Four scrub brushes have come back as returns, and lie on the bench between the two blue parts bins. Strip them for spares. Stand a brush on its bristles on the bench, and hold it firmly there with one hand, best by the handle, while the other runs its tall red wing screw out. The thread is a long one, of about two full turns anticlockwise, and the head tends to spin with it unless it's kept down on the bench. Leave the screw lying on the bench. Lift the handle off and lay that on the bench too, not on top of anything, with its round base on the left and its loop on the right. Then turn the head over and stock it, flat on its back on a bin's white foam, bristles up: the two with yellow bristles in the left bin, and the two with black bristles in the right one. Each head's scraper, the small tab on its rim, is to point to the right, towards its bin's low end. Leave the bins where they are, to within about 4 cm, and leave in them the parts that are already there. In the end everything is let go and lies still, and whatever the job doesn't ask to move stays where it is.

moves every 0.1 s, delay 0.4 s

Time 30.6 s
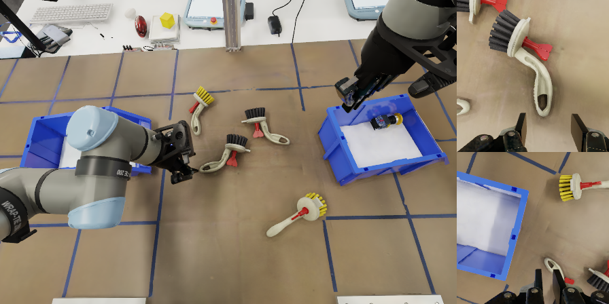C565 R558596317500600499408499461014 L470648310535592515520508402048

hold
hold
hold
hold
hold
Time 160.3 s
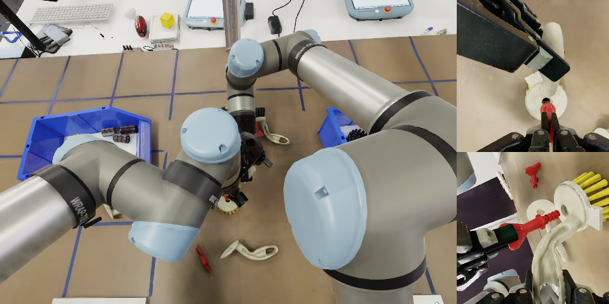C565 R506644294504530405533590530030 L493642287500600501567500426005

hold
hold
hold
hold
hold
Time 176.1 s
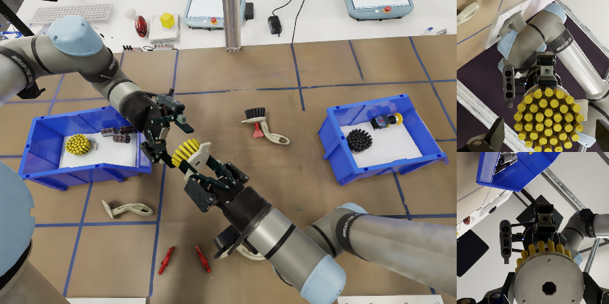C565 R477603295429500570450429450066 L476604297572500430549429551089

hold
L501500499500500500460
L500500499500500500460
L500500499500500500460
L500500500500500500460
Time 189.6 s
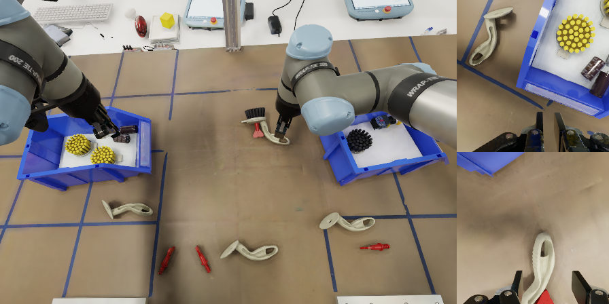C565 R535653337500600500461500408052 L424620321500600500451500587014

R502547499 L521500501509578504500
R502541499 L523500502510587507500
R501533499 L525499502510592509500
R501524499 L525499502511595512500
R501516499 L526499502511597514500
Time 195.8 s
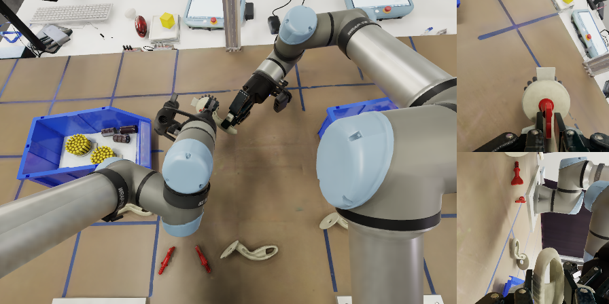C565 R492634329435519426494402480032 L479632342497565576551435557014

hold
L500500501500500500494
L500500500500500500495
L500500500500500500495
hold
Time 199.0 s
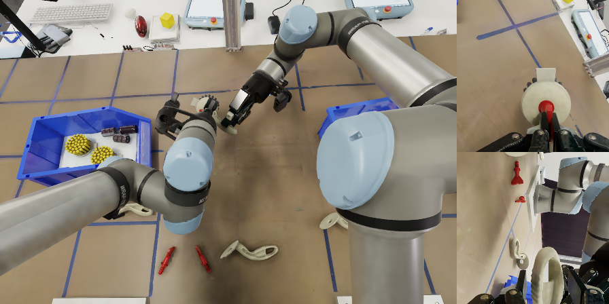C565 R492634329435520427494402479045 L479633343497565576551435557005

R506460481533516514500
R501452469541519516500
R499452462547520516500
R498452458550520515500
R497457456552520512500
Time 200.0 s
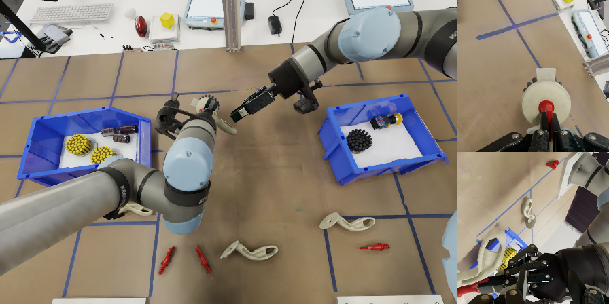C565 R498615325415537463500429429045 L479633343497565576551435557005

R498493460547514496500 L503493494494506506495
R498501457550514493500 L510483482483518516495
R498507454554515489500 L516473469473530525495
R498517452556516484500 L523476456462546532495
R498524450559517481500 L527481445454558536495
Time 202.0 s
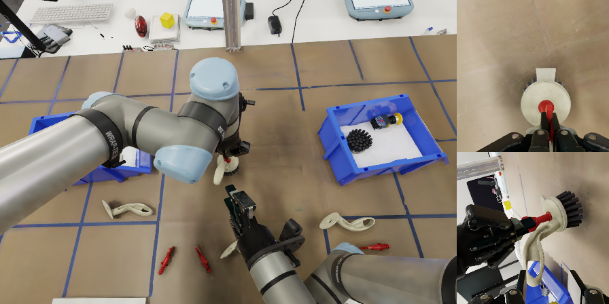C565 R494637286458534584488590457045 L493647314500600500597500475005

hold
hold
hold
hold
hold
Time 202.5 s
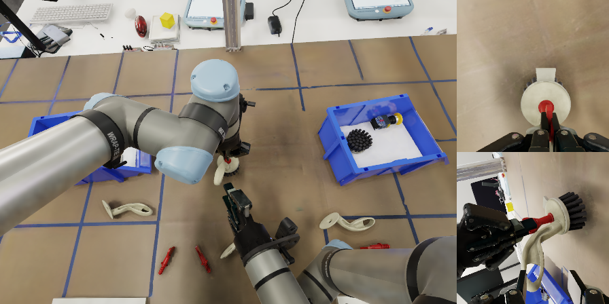C565 R493639287460533585488591459045 L493648314500600500597500475005

L499500500
L499501500
L499504500
L500506501
R497502506 L500509501
R494505513 L500511501
R488509525499500500500 L499510501
R483513536 L499509500
R483514536498501500500 L499506500
R485513533 L499504500
R488510526 L499502501
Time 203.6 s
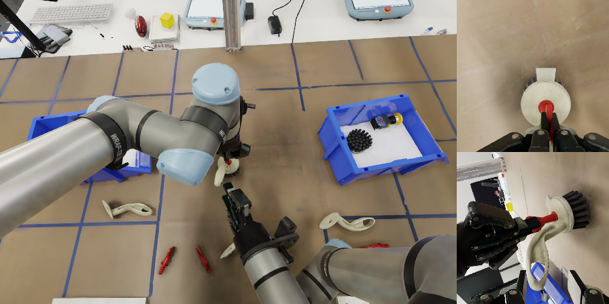C565 R492639288460533585488591459045 L493650314500600500597500475005

R491508520
R494505513
R496504509
R498502505500500500460
R499501503500500500460
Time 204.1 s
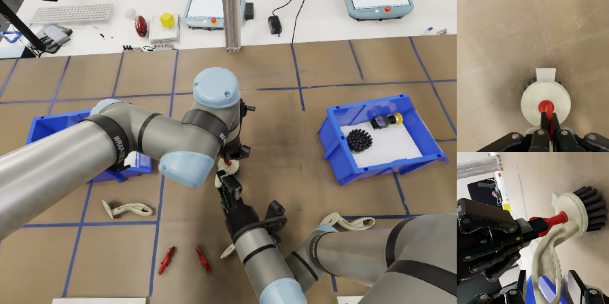C565 R488643298460534585488590458045 L493652313500600500597500475005

R500501502500500500460
hold
R500501501500500500467
R500501501500500500470
R500501500500500500470
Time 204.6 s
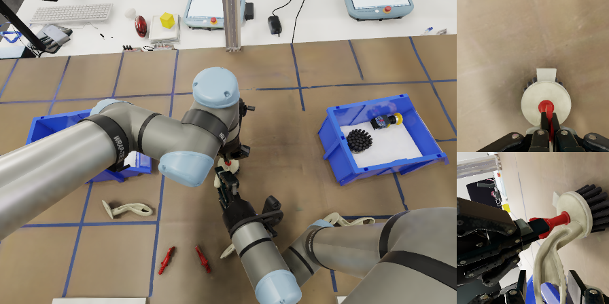C565 R486644300460535585488590458039 L493652314500600500597500475005

R500500500500500500470
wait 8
R500501500
R500501500
R500503500
R500504500
R500504500
R500505500
R501504500
R501504500
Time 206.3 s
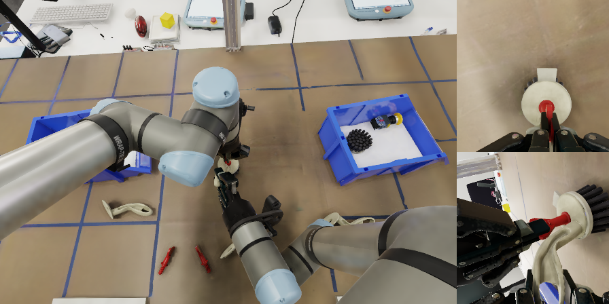C565 R486644301460534585488590458030 L493652314500600500597500475005

R501504500
R501504500
R501504500
R501504500
R501504500
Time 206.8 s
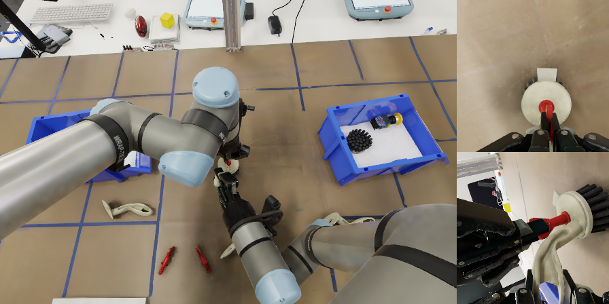C565 R486644301460534585487590459030 L493652314500600500597500475005

R501504500
R501504500
R501504500
R501504500
R501504500
R501504500
R501504500 L500500500500495500495
R501504500 L500500500500491500495
R501504500 L500500500500471500495
R501504500 L500500500500453500495
R501504500 L500499500500433500495
R501504500 L500499500500418500495
R501504500 L500499500500409500495
R501504500 L500499500500403500495
R501504500 L500499500500399500495
R501504500 L500499500500395500495
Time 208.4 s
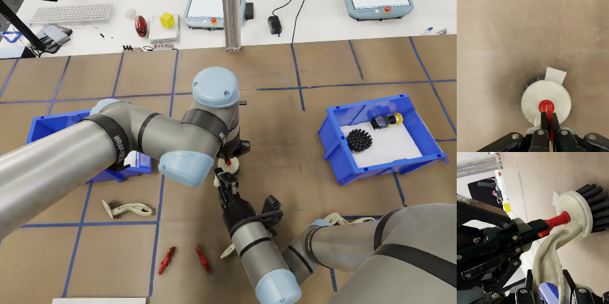C565 R486644301460534585487590459030 L493652314500600500600500510005

R501504500 L500499500500391500495
R501504500 L500499500500387500495
R501504500 L499499500500384500495
R501504500 L499499499500380500495
R501504500 L499499499500376500495
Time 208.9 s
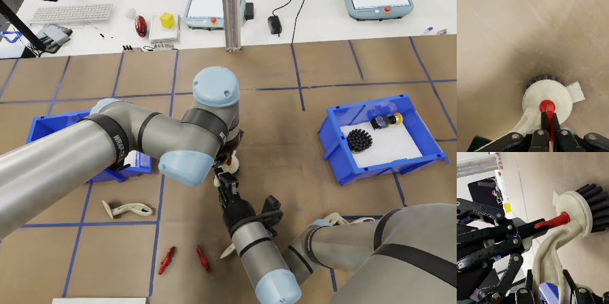C565 R486644301460534585487590459030 L493652314500600500555500583005

R501504500 L499499499500372500495
R501504500 L499499499500368500495
R501504500 L499499499499364500494
R501504500 L499499499499360500494
R501504500 L499499499499356500494
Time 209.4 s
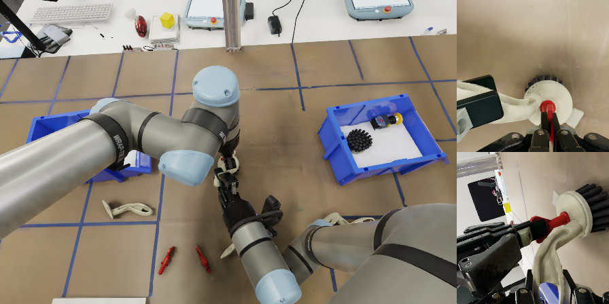C565 R486644300460534585487590459030 L493651314500600500470500595005

R501504500 L499499499499352500494
R501504500 L500498498499348500494
R501504500 L500498498500344500494
R501503500 L500498498500340500494
R501503500 L500498499500337500494
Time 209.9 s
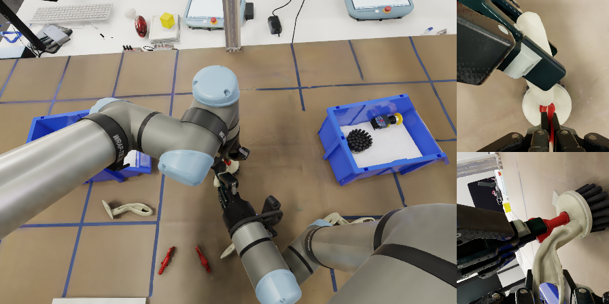C565 R486644300460534585487590459030 L493651314500600500407500536005

R501504500 L500498499500333500494
R501504500 L500498499500329500494
R501504500 L500498500500325500494
R501504500 L500498500500321500494
R501503500 L500498500500317500494
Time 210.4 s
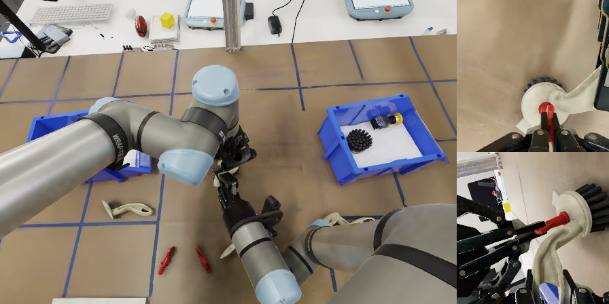C565 R486644300460534585487590459030 L493651314500600500413500450005

R501503500 L500498500500313500494
R501503500 L500498500500309500495
R501503500 L500498500500305500495
R501503500 L500498500500301500495
R501503500 L500498500500297500495
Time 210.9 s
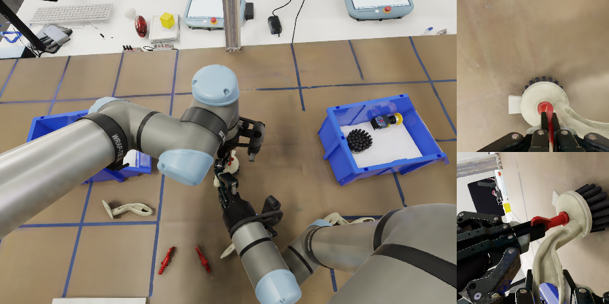C565 R486644300460534585487590459030 L493651314500600500484500401005

R501503500 L500498500500293500495
R501503500 L500498500500289500495
R501503500 L500498500500285500495
R501503500 L499498500500281500495
R501503500 L499497500500277500495
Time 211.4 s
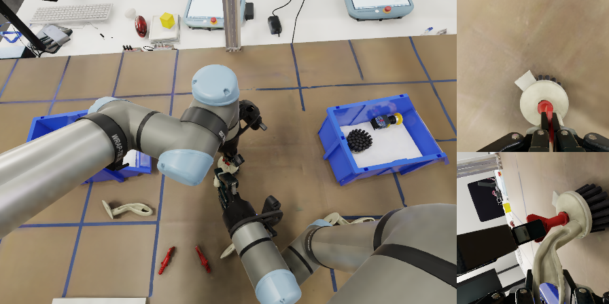C565 R486644300460534585487590459030 L493651314500600500567500426005

R501503500 L499497500500273500495
R501503500 L499497500500269500495
R501503500 L499497500500266500495
R501503500 L499497501500262500495
R501503500 L499497501500262500495
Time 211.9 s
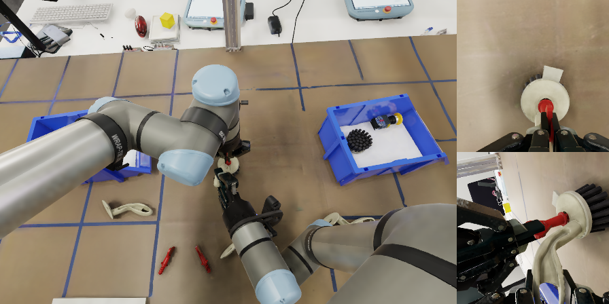C565 R486644300460534585487590459030 L493651313500600500599500515005

R501503500 L499497501500263500495
R501503500 L499497501500279500495
R501503500 L499497501500295500495
R501503500 L499498501500315500495
R501503500 L499498501500336500495
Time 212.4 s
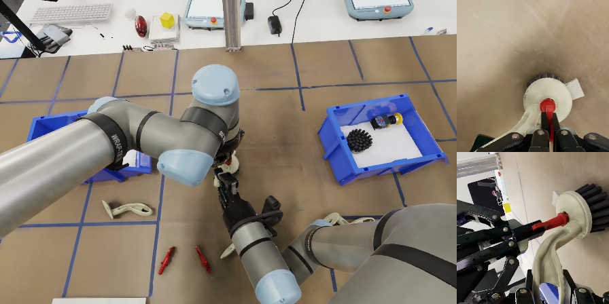C565 R486644300460534585487590459030 L493650313500600500558500582005

R501503500 L499498501500356500495
R501503500 L499498500500377500495
R501503500 L499499500500397500494
R501503500 L499499500500418500494
R501503500 L499499500500438500494
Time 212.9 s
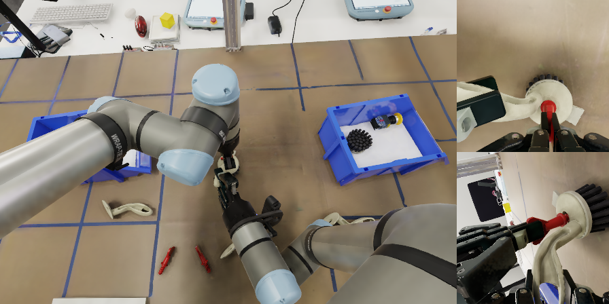C565 R486644300460534585487590459030 L493650314500600500473500596005

R501503500 L499499500500458500494
R501503500 L499499500500477500495
R501503500 L499499500500488500495
R501503500 L499499500500495500495
R501503500
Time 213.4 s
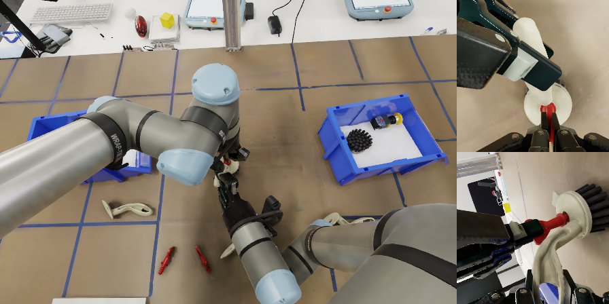C565 R486644300460534585487590459030 L493650314500600500410500545005

R501503500
R501503500
R501503500 L499499501500495500495
R501503500 L499499501500491500495
R501503500 L499499501500473500495
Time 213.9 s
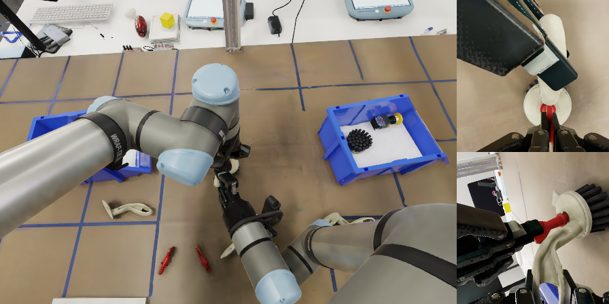C565 R486644300460534585487590459030 L493650314500600500405500531005

R501503500 L499499501500456500495
R501503500 L500499501500436500495
R501503500 L500498501500421500495
R501503500 L500498501500412500495
R501503500 L500498501500406500495
R501503500 L499498501500403500495
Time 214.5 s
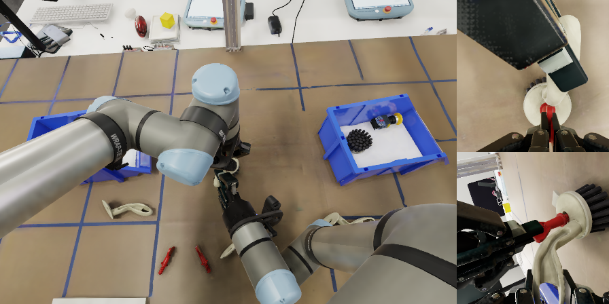C565 R486644300460534585487590459030 L493650313500600500401500512005

R501503500 L499498501500400500495
R501503500 L499498501500396500495
R501503500 L499498501500393500495
R501503500 L499498501500390500495
R501503500 L499498501500387500495
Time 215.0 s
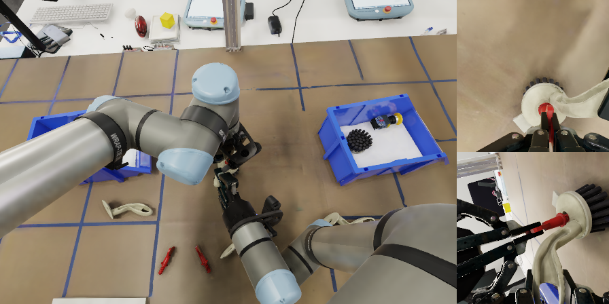C565 R486644300460534585487590459030 L493650313500600499425500434005

R501503500 L499499501500393501494
R501503500 L499499501500399501495
R501503500 L499499501500418501495
R501503500 L498498500500437501495
R501503500 L499493500500457500494
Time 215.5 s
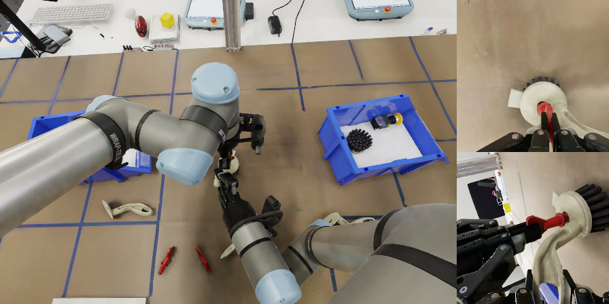C565 R486644300460534585487590459030 L493649313501600500505500400005

R501503500 L499489500500476500494
R501501500 L499483500500488500494
R501500500 L499479500500494500494
L500482501
L500485501
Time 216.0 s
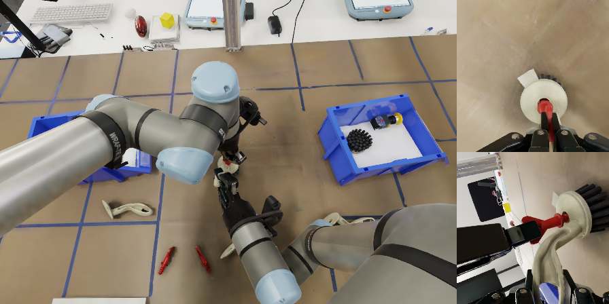C565 R486644300460534585487590459030 L493649314500600500571500429005

L500490501
L500493501
L500496501
L500497501
L500498501
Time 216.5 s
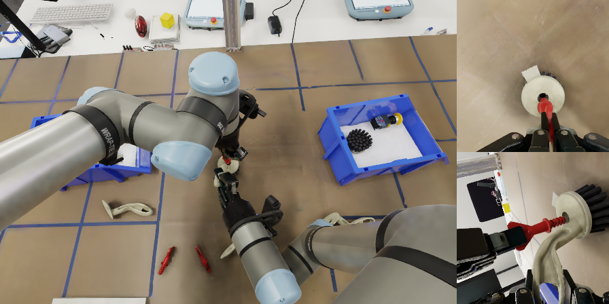C565 R486644300460534585488590458030 L493644313500600499576500435005

hold
hold
hold
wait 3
R501493500 L499493500
R501485500 L499485500
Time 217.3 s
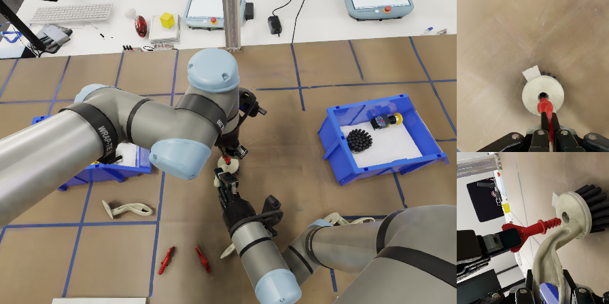C565 R486644300460534585488590458030 L493643314500600500576500435005

R501476499498501503490 L497475498498500501495
R502469498496501506490 L495468496496499503495
R506470493486503521490 L485465486485497509495
R510475488476504534490 L475465478475494515495
R516480482462507549490 L463479467463492523495
R519484477452510559490 L454495459455490529495
R522488473443513563490 L449526455451489533495
R523490471437515564490 L448552453449489536495
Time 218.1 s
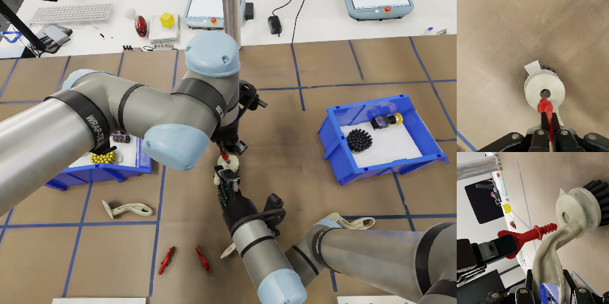C565 R487638300459536584482587454030 L492635313497600495577499436005

R524494470431518562490 L455565460456491532495
R524497470428519559490 L463570467464493527495
R524502470424522554490 L474561478475495518495
R524506470421523550490 L484552486485497511495
R524512470418524545490 L491541492491498506495
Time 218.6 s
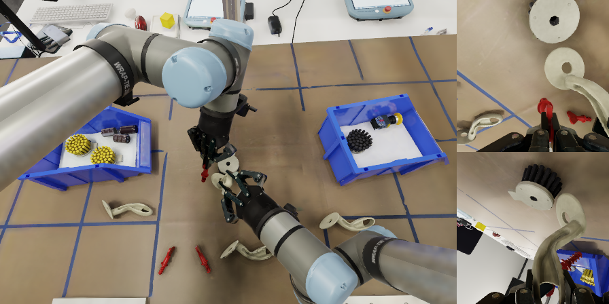C565 R493634294443545568438531428030 L479637301472583452584497446005

R524517470416525541490 L495533496496499503495
R524522470414526535490 L497524497498500502523
R525527471413527530490 L498517498499500501523
R525532471411527523490 L498511499499500501523
R525536471410527518490 L498507499499500500523
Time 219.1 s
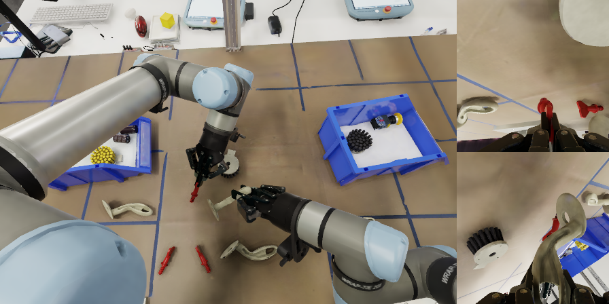C565 R500637285427553542432441457030 L471654295461563432587500450005

R524539471410527512490 L499505499499500500513
R524542471410527507490 L499504498
R521540475422522503490 L499501500
R518539478434518500490 L500499501
R512536485455512499490 L505485510
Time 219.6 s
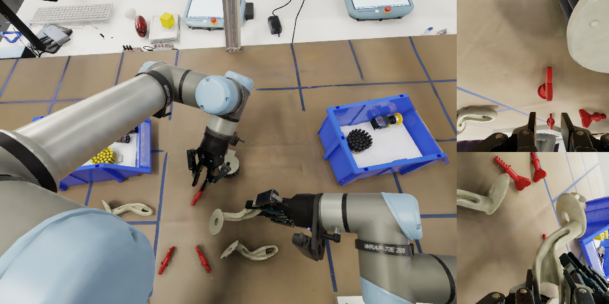C565 R508646276418555513455422544030 L471659295461562432587500450028

R508535491472507499490 L510472518
R504531495485504499490 L514463525
R502528498493502499490 L516458528
R501521499497501500490 L514466522
R501515500 L510475515
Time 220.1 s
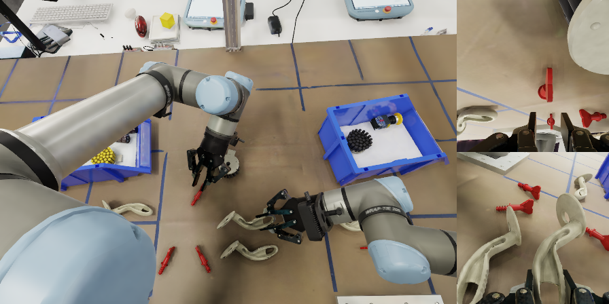C565 R514659269415552489473476593030 L471658295461561431587500450028

R501509500 L507485509
R500505500 L504492504
R500503500 L503496502
L502498501
L501499500
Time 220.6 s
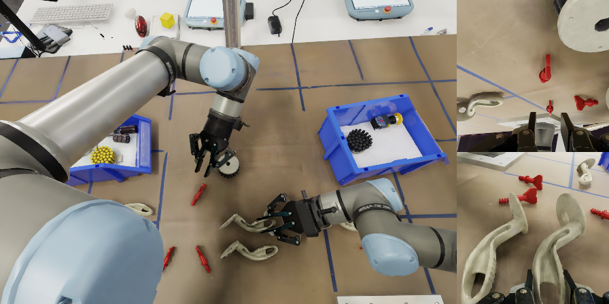C565 R514666268415551486476486596030 L475648302461561431587500450028

hold
hold
hold
R500499500500500500518 L501500500499502497540
R500499500500500500518 L501500500498505494540
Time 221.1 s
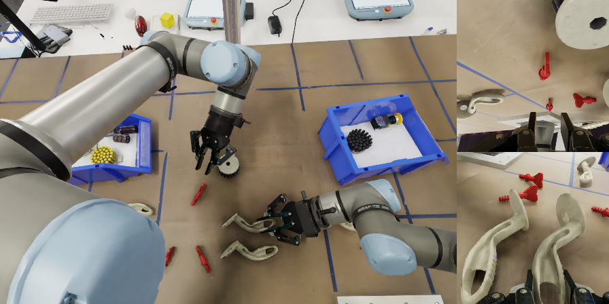C565 R515667268415551486476486596030 L475646303461561431587500450028

R500499500500500500518 L503500502493517480540
R500499500500500500518 L504501503489527468540
R501498501500500500517 L505500504485541454540
R502497501 L507500505482551444533
R512486503500500499540 L508500505481559439522
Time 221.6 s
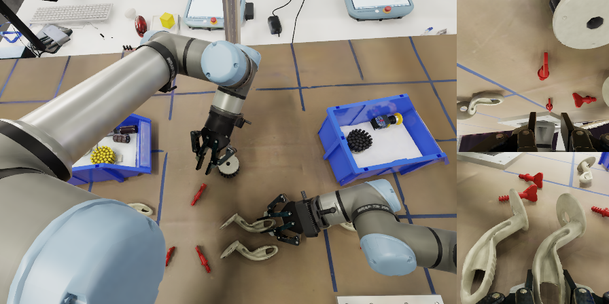C565 R514667268415551486476485596030 L476647303461561431586497449034

R522476505500500499540 L508500505480564437522
R531461509499499500540 L508500506480568436513
R536450513499499501540 L509500506480572436500
R532433526496496505531 L509501506481576436500
R526418538494494509515 L509501506481580436500
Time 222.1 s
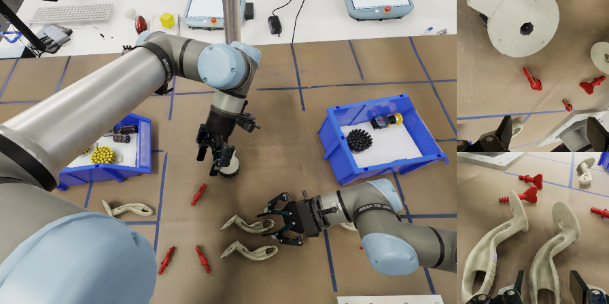C565 R515666268415551486476486596048 L478647304464568437547455424082

R520406552491492512500 L510501506482585437500
R515397562489490515500 L510501507483589437500
R513399568488489516500 L510501507483593438500
R511403572487489518500 L511500507484597438500
R510414573487488518500 L511500507485601440500
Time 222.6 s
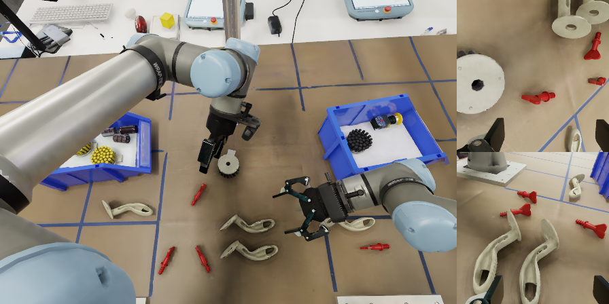C565 R524650274414548482474488596088 L480648306469577445464437432090

R510425575486488518500 L511500508486605441500
R510439575486488518500 L511500508487610442500
R510451575486488518500 L512500508488614444500
R510463572487488517500 L512500508490618446500
R509473568488488516500 L512500508491622447500
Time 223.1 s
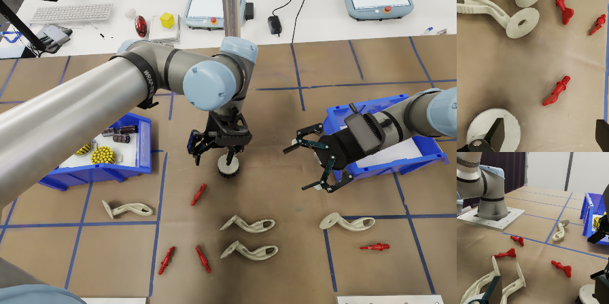C565 R529621295410529468465494593090 L482648307474585455407466489090

R507482553491491512500 L512500509492626449500
R505489539493493509500 L513500509494630451500
R503495524495496506500 L513500509495634454500
R501498513497497503500 L513500509497638456500
R500500506 L513500509499641460500
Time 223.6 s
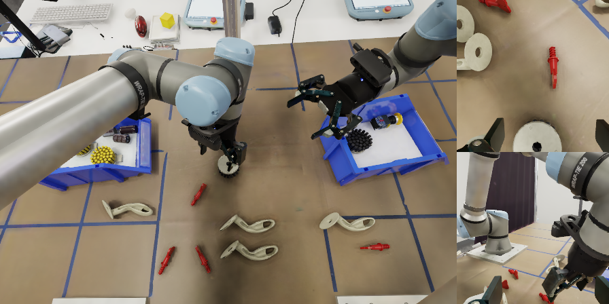C565 R532606317411508454454499589090 L485649309480591465422507563089

R500501503 L514500509501645462500
R500502501 L514500509503649465500
R500502500 L514500510505652468500
R500502500 L514500509507651472500
L514500509508649476500
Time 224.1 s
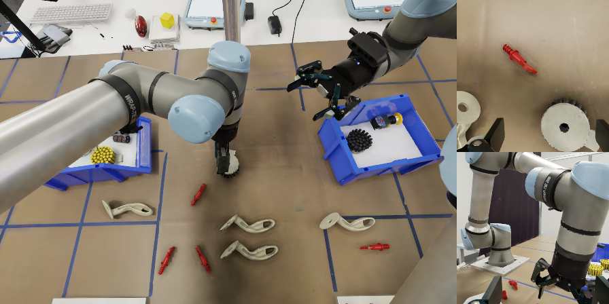C565 R534603324413500450450500587090 L487649311486596476499524597089

L512500508509633480500
L511500507509617484500
L509499506509596487500
L507499504507576491500
L505499503506556494500
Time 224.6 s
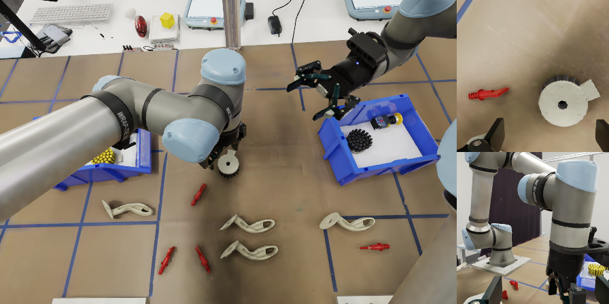C565 R534604325414500449449500586090 L490649312492599488578514561089

L503499502504536496500
L501499501503520498500
L500499500501509499500
L499498500501504499500
hold
